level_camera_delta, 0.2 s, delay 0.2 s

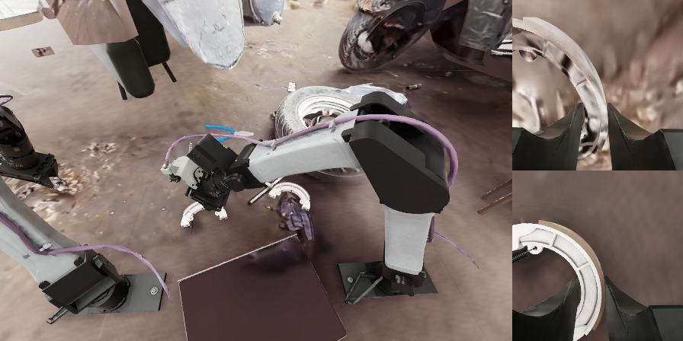R -126 529 286, -61 78 12, 19 0 98, 24. L -614 534 358, -41 91 -1, -3 0 100, 24. Camera 551, 1 79 61, 100 -2 0

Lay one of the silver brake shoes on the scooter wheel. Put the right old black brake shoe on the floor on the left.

R498480500501500501476 L499480501500500501476
